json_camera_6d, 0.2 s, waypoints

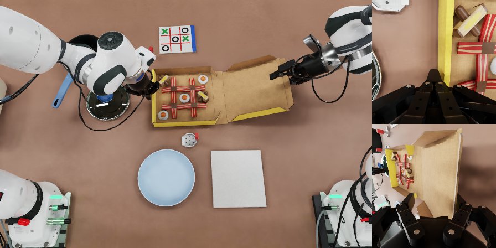R 327 -156 1045, -70 28 65, 71 22 67, 75. L -142 -106 1107, 18 35 92, 98 -11 -16, 0. Camera 1032, -1 -36 -93
{"right": {"position": [0.327, -0.156, 1.045], "rotation": [-0.042, -0.932, 0.359, 0.711, 0.225, 0.666], "gripper": 0.075}, "left": {"position": [-0.142, -0.106, 1.107], "rotation": [-0.045, -0.932, 0.360, 0.982, -0.107, -0.155], "gripper": 0.000}}

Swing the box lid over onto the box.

{"right": {"position": [0.281, -0.170, 0.995], "rotation": [-0.035, -0.931, 0.363, 0.773, 0.205, 0.600], "gripper": 0.076}, "left": {"position": [-0.142, -0.107, 1.109], "rotation": [-0.046, -0.931, 0.361, 0.982, -0.109, -0.157], "gripper": 0.000}}
